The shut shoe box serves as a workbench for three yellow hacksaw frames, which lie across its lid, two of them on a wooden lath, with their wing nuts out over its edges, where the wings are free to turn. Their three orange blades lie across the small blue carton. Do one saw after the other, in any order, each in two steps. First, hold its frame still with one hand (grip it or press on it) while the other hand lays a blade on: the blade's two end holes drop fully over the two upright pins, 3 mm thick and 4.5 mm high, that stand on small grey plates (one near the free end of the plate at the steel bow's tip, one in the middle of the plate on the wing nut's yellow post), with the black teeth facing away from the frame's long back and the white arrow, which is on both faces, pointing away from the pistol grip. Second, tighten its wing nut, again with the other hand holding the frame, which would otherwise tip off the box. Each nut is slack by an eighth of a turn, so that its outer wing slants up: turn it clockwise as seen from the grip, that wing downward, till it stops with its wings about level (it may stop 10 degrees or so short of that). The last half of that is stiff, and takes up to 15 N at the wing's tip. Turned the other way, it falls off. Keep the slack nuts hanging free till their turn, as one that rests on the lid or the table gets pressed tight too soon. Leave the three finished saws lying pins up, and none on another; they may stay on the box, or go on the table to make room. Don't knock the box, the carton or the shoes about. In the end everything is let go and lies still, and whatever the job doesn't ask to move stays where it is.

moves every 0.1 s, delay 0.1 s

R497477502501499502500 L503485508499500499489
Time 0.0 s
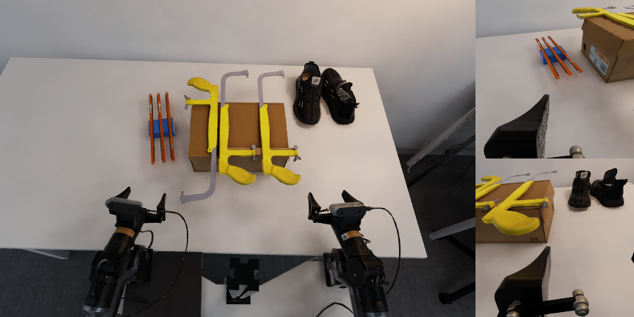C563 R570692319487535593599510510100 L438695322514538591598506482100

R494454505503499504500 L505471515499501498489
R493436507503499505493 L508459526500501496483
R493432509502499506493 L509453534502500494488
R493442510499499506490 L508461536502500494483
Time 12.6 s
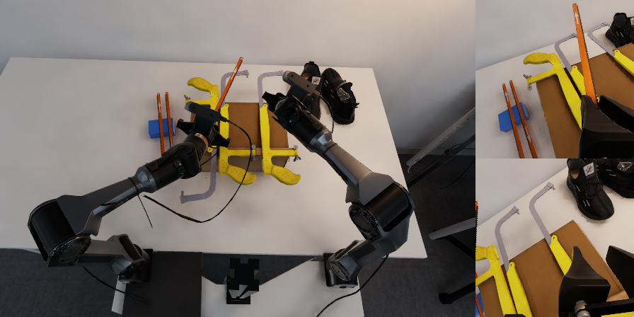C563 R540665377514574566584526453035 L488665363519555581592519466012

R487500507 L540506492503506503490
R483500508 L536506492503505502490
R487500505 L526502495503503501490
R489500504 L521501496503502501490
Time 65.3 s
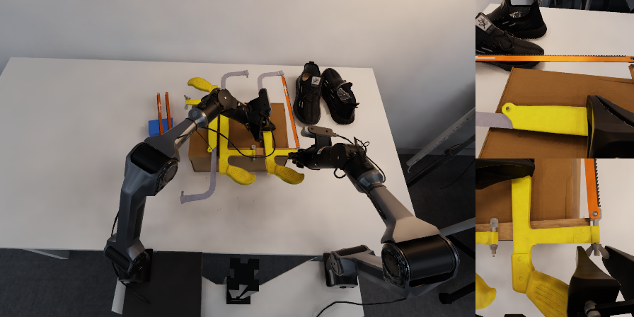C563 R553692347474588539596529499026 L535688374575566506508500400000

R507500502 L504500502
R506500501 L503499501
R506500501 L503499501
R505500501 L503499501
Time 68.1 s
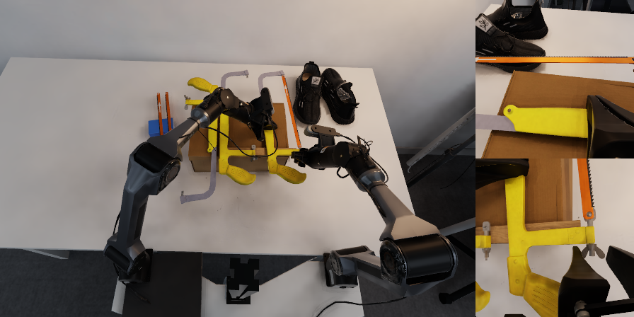C563 R555693347475589539596528498036 L536688375575566507509500400000

R497490499
R496482498
R497470497500497497500 L500497499
R497460496501496495500 L500494499
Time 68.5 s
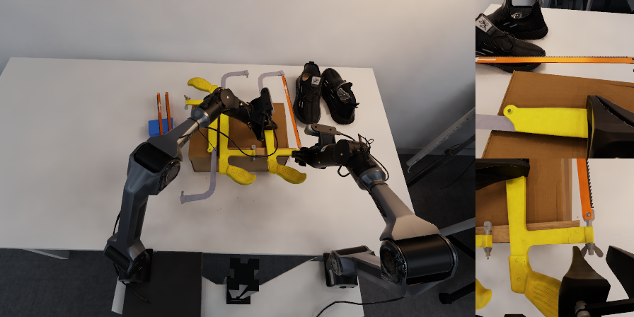C563 R556690347477590537597526497035 L536688375575566507509500400000

R494454497500495495500 L500493499
R490454498499495495500 L500493499
R490468497499496498500 L500493500
R492484496 L501493500
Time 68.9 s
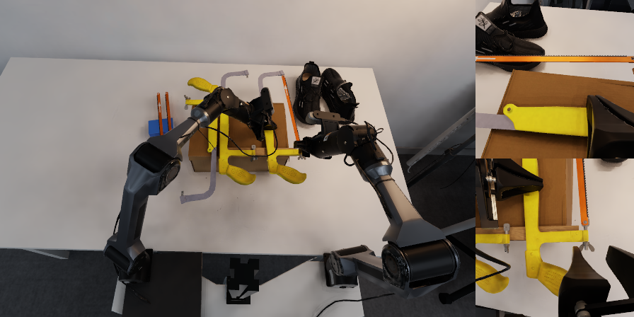C563 R555677348481591537598521500035 L536688374574566506509500400000

R494496496 L501492500
R494498497 L501492500
R494498498 L499477500501500495500
R494498498 L497462500502500491500
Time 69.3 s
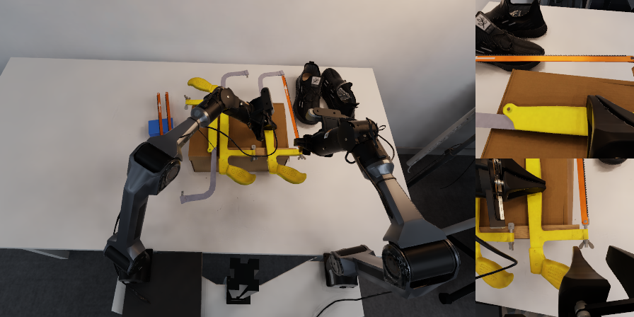C563 R555676347481592536598520500035 L536688374574567506508499400000

R494497498 L491454500502497489500
R494497498 L486447501503495488500
R494498498 L474457501501488492514
R494497499 L465470501500483495506
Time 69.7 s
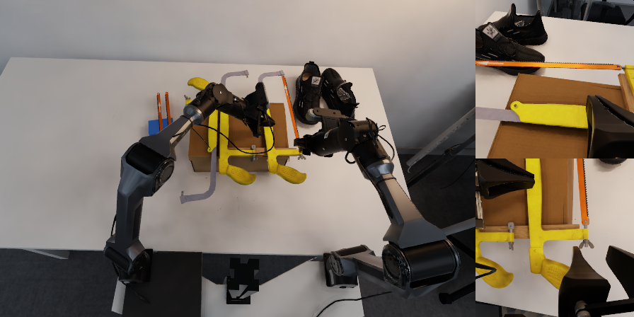C563 R555676347481592535598520500035 L532680373578562506511497401002

R494497499 L471479503500485497500
R493497499 L468482507500483498500
R493497499 L464483507499480499500
R494497498 L468484506500482499505
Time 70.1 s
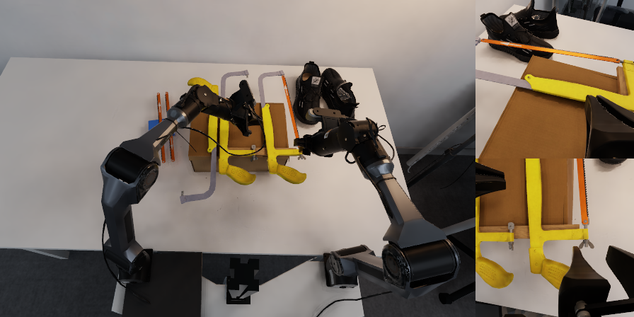C563 R555676347481592535598520500035 L522678373576563516526493404003

R494497498501497500500 L465485506500481499506
R494497498501497500500 L461486507500480500505
R493497498 L466486507500483500500
R483491504499500506500 L464486507501482500500
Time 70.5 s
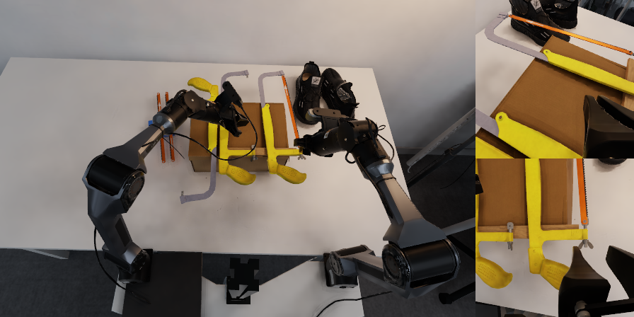C563 R555676347482592535598519500035 L510678374570567526543490410006

R472485510497502511500 L461486506500480500500
R472485510497503511500 L466486506501482500500
R466484511496504514500 L464486507501481500505
R463483513495505516500 L460487506501480501505
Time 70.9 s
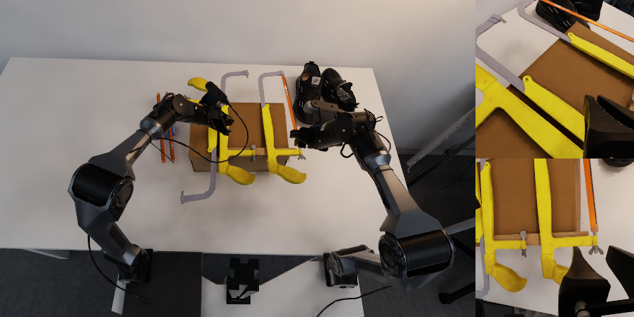C563 R551673351477591534596526495035 L499679375562571535559489420007

R467485511496503514500 L466487505501483500500
R465484511495504515500 L463487506501482500500
R462483512495504516500 L460487506501480501500
R466484509496503514500 L466486506501482500500
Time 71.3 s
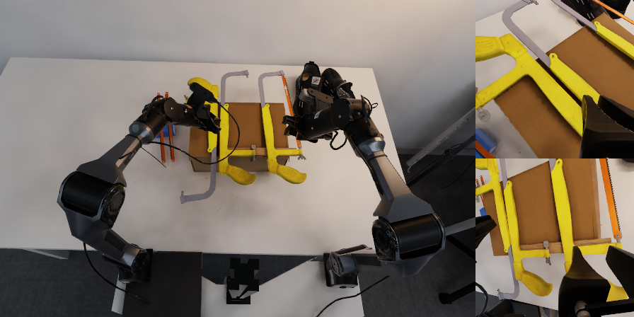C563 R543669357467589533591539486035 L488679376552574542573488432011

R464483510496504515500 L464486506501482501505
R462482511495505516500 L461487505501481501505
R466484509496503514500 L466487504501483500500
R464483510495504515500 L464488503501482500500
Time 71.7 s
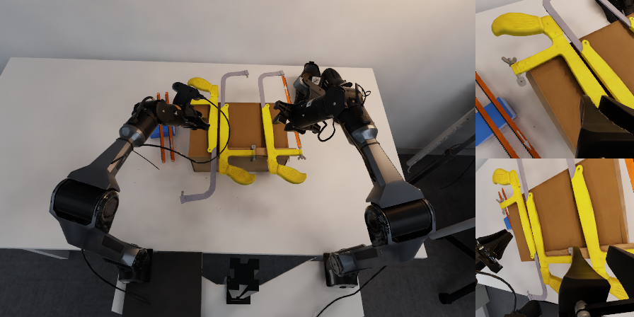C563 R534665362457584532583551477035 L475679377539578548585489448015

R462481511495504516500 L461489502500481501500
R466482509496503514500 L467489502500484501500
R464481509496504515500 L465490501500484501505
R462480511495504517500 L461490501500482501505
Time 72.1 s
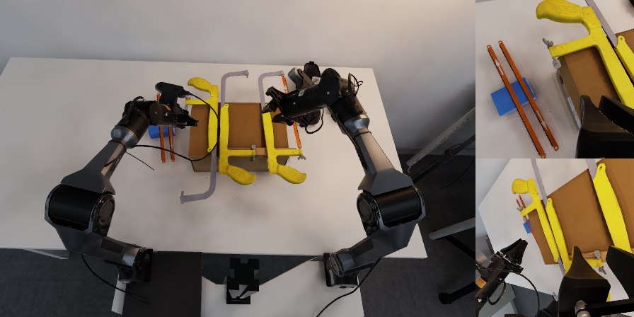C563 R526661368448579531573560468035 L464680378527581552593491465016

R466482509496503515500 L467489501500484501500
R464480510497504516500 L465489501500483501500
R461478512497505516500 L461489501500482502500
R465479511498504515500 L467487502501485501500
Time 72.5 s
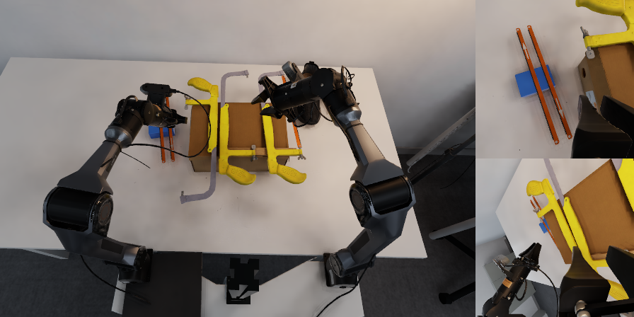C563 R516657373438572531560569458035 L451682378513585551599493486019

R464478513497505516500 L465487503501484501505
R461476514497506517500 L462488504501482502505
R466478511498505515500 L470488504501485501500
R465477511497505516500 L474497505501487501500
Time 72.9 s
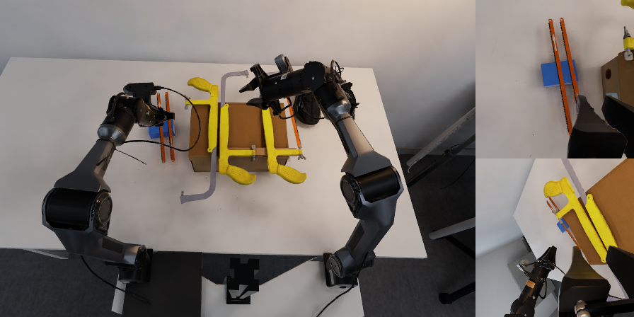C563 R507654379431565533545574450035 L439681378501587550600497504023

R462475514497506518500 L477506506501488501500
R467478510498504515500 L483506506501491501500
R465477511498505516500 L491516507502493501500
R462475512497506517500 L498525509503495500500
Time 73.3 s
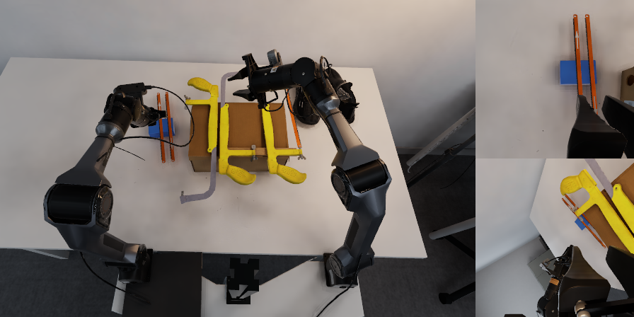C563 R500650384426557536533577445035 L433684379494588547599499514023

R468477509498505515500 L500522509504497499500
R478482503499502510500 L506524510504499499500
R487486498501499506500 L510523511505500499500
R490487495502499504500 L511524511505500499500
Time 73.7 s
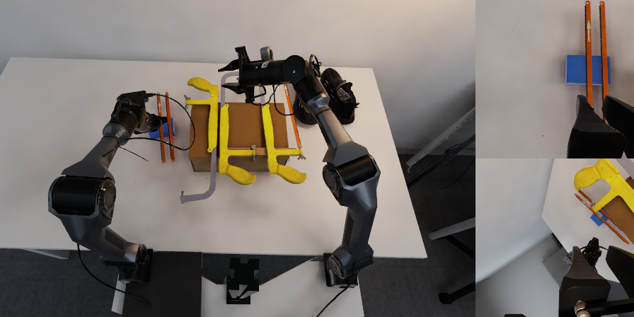C563 R494647389423550539521578440035 L432695379491589545598501518023

R491489494502498504500 L508513510505500499500
R491489494502498503500 L508509509505501498500
R491490494502498503500 L509507509505501498500
R491490494502498503500 L510508508505501498500
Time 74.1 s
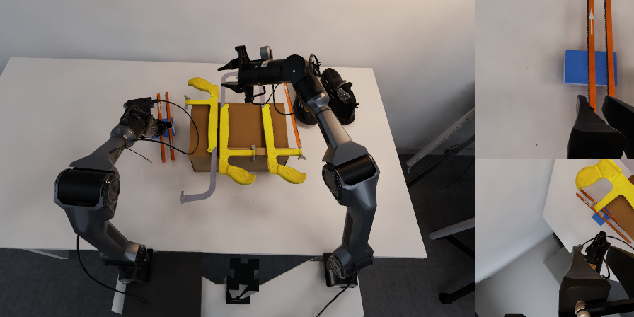C563 R493647389423550539520578440035 L433702381491589545598501519023

R491490494502498503500 L509507507505501499500
R492490494502498503500 L508504507505501499500
R492490494502498503500 L508503506505501499500
R492490494502498503500 L508502506504501498500
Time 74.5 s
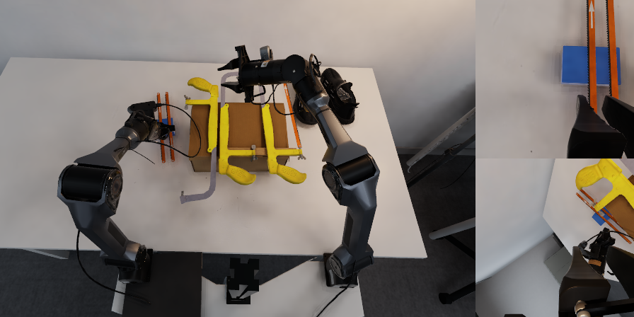C563 R493647389423550539520578440035 L435707381490588546598501519023

R491490494502498503500 L508502506504501498500
R492490494502498503500 L508502506504501498500
R493491495502498502500 L507500506504501498500
R494491496502499502500 L506497506504501498500
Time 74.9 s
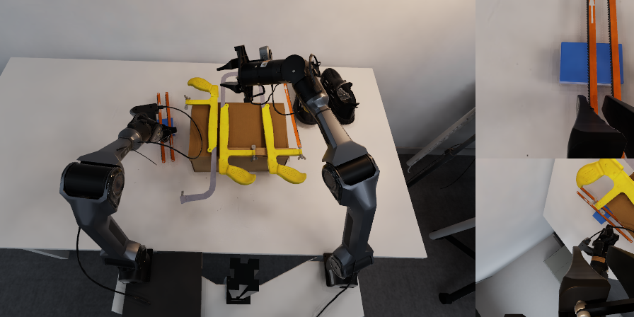C563 R493647389422549539519578440035 L436710381490589545598501519023

R494492496502499502500 L506494506504501498500
R494492496 L506494506504501498500
R494492496 L505493506504501499500
R494492495 L505493506504501498500
R494492495 L505493506504501498500
R494492496 L505493506504501498500
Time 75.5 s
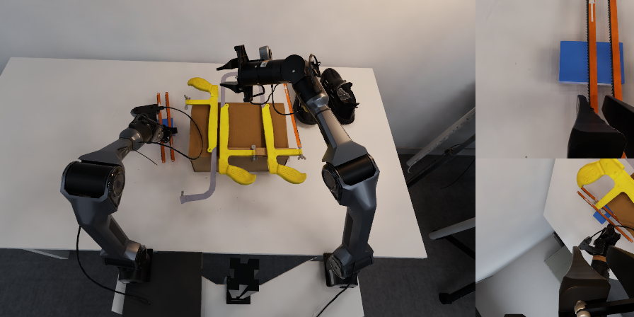C563 R492646389422549539519578440035 L436710381490589545598501519023

R495492496 L505493505504501498500
R495492496 L505493506504501498500
R495492496 L505493506504501498500
R495492496 L505493506504501498500
R495492496 L505493506504501499500
R495493496 L505493506504501499500
R497493497 L504494505504501499500
R498495498 L504494504504500498500
R500495498 L503494504503500499500
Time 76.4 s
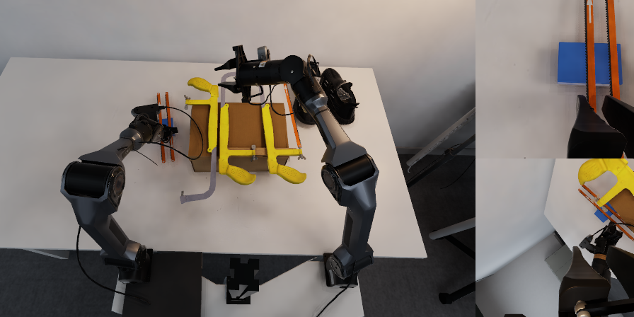C563 R491646388421548539519578441035 L436710381491588546598501518023

R500495498 L503494503503500499500
R500495498 L503494503503500499500
R500495498 L503494503503501499500
R500496498 L503494503503501499500
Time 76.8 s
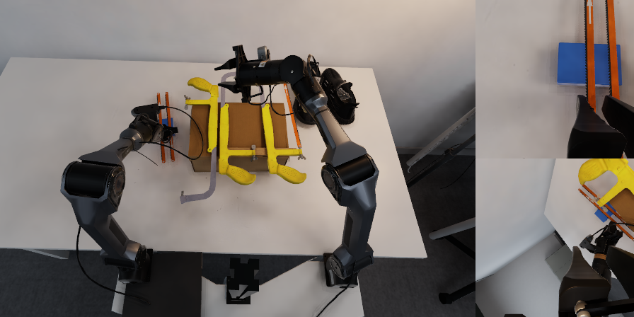C563 R491646388421548539518578441035 L436710382491588547598500519023

R500496498 L503494503503501499500
R500496498 L503494503503501499500
R500496498 L503494504503501499500
R500496498 L503494504503501499500
R500497498 L503494504503501499500
L503494503503501499500
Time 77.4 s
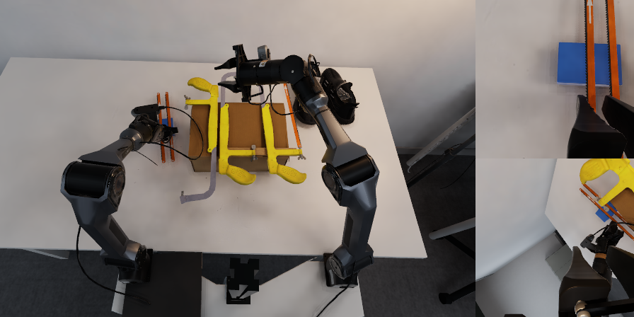C563 R491645388421547539518579441035 L436710381491588547598500519023

L503494503503501499500
L503495503
L502495502
L502495502
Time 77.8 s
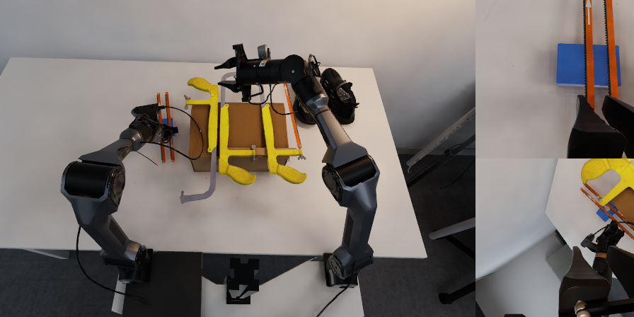C563 R491645388421547539518579442035 L436710382491588547598500519023

L502495502
L502495502
L502495502
L502495502
L502495501
L502495501
L502495501
L502495501
L502495501
L501496501
L501497501
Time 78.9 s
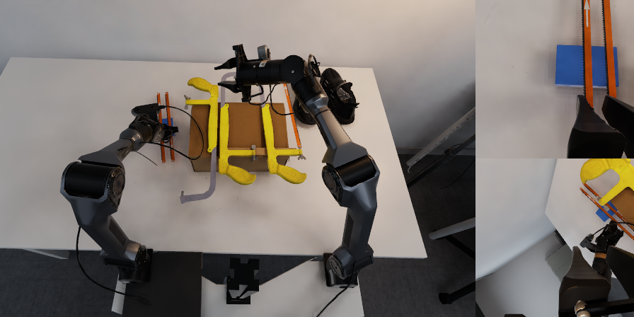C563 R491645388421547539518579442035 L437709382492587548598499518023

hold
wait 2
L501506502
L501511503
L501514503
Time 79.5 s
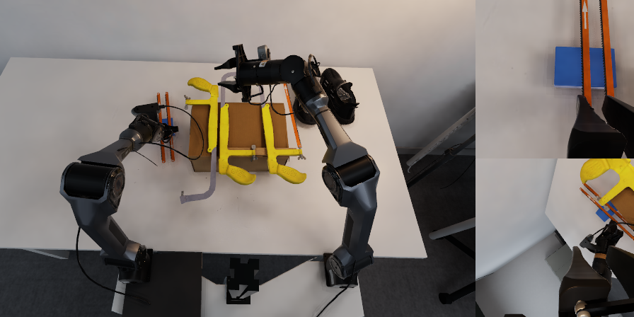C563 R491645388421547539518579442035 L437709383492587549598499518023

L500517502500500500500
L500517501
L500515501
L499513500
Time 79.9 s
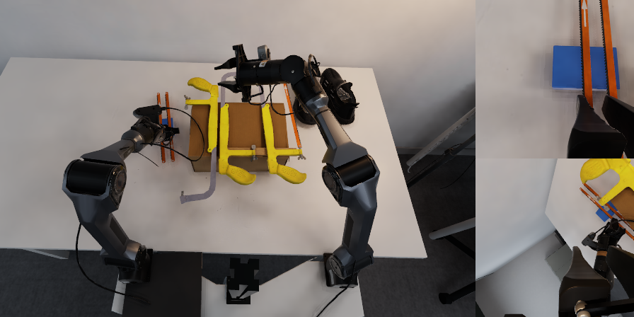C563 R491645388421547539518579442035 L437712383493586551598498517023

L499513500
L499513499
L499513499
L499511499
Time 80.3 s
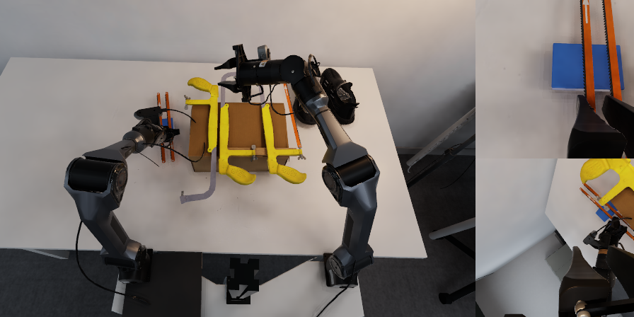C563 R491645388421547539518579442035 L437714384493586551598498517023

L499509499
L499508499499500501476
L499507499499500501477
L499507499498500500488
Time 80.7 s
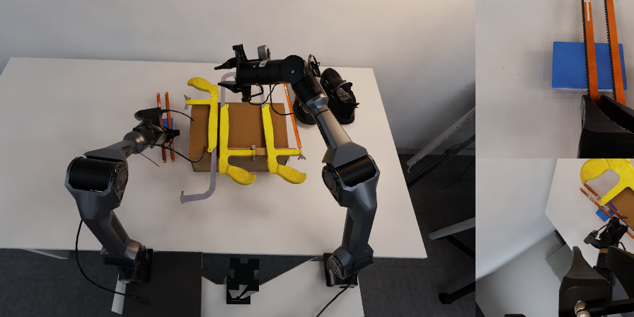C563 R491645388421547539518579442035 L437715384492585551599499517013

L499507499498499500488
L499507499498499500488
L499506499
L499506499
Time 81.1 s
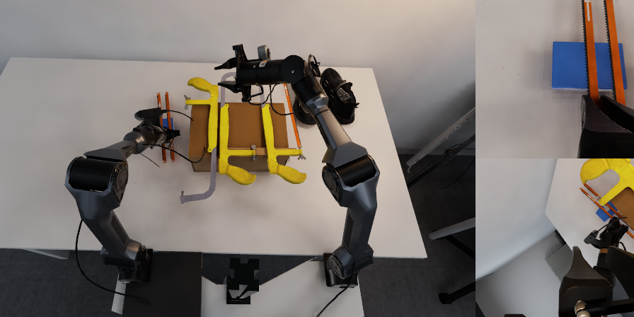C563 R491645388421547539518579442035 L437715384492586551599499517012

L499506499
L499506499
L499506499
L499506499
L499506499
L499506499
L499505499
L499505499
L499505499
L499504499
L499504499
L499504499
L499504499
L499504499
L499504498
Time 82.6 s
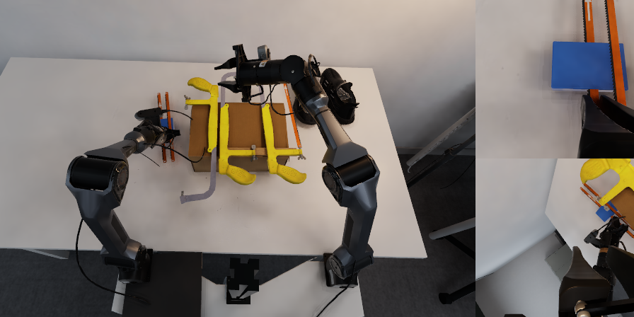C563 R491645388421547539518579442035 L437716384492586551598498517012

L499504498
L499503498
L499503498
L499489497
L498474497
L497455495
L495436495
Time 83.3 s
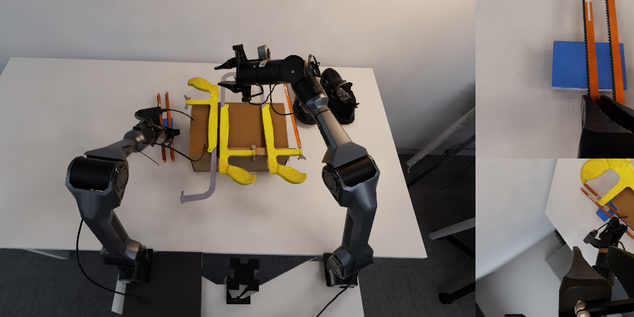C563 R491645388421547539518579442035 L437714383492587548598499518012

L495424496503501500490
L494421495503501500490
L496426494502500497490
L499432493501499495490
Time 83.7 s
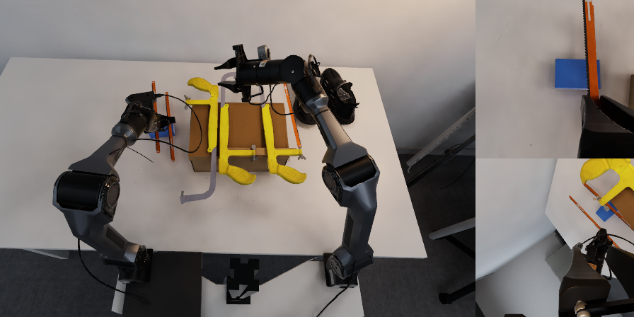C563 R491645388421547539518579442035 L436691382492587548598499518012

L506444493501498490490
L512452493500497486490
L518461493500495481490
L522465494500495479490
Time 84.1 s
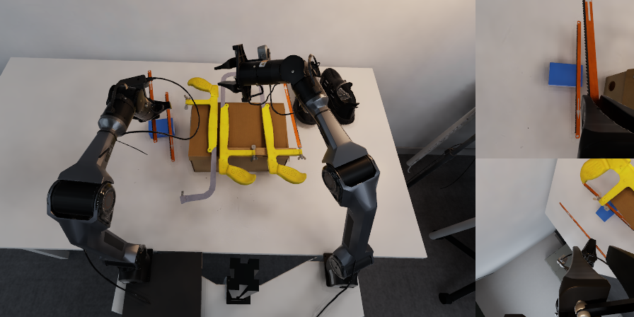C563 R491645388421547539518579442035 L439678381501589546597488521012

L525468494500494477490
L525467494500494477490
L525467495500494477490
L525467495500494476490
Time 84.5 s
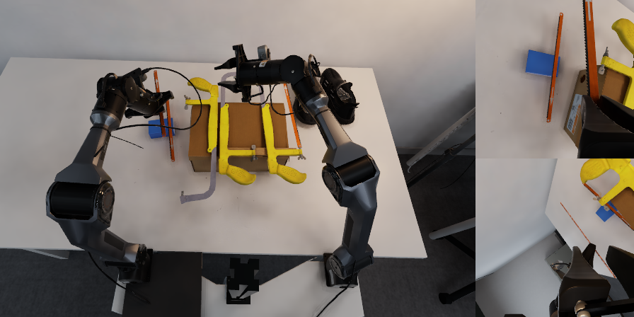C563 R491645388421547539518579442035 L447671379519588543590467528012

L526467495500493476490
L526468495500493476490
L526467495500493476490
L525466495501494477490
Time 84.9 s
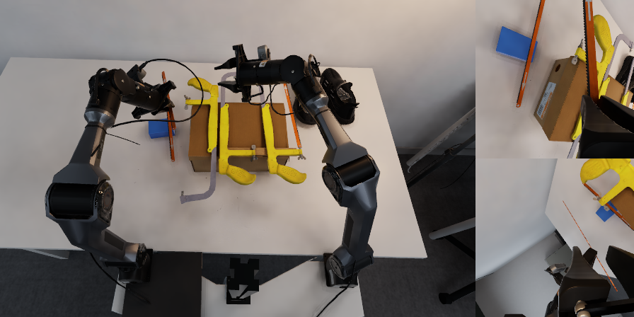C563 R491645388421547539518579442035 L455665378538583541576447537012

L525465495501494476490
L525464494501494476490
L525464494501493476490
L525465493500493476490
